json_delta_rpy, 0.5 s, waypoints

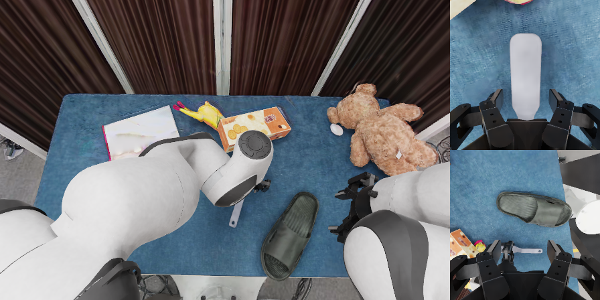R 339 -240 298, 8 18 -98, -96 27 -3, 62. L 457 -60 34, 0 0 -100, -26 -97 0, 61. Camera 232 -6 890, 37 1 -93, 5 -100 0

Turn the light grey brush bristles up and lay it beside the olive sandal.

{"right": {"position": {"x": 18.3, "y": 26.2, "z": -12.5}, "rotation": {"roll": 13.4, "pitch": 2.0, "yaw": -14.6}, "grip": 0.72}, "left": {"position": {"x": 1.6, "y": -0.1, "z": -4.2}, "rotation": {"roll": 0.4, "pitch": 0.0, "yaw": 0.4}, "grip": 0.09}}
